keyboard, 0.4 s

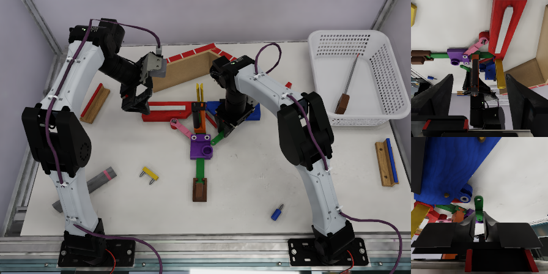R 31 886 526, -1 100 -2, 68 -1 -73, 18. L -182 756 563, 64 77 0, 1 0 100, 87. Camera 929, -3 87 50, 100 3 0

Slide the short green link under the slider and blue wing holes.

R> d1 f8 w1 i1 l1 x18
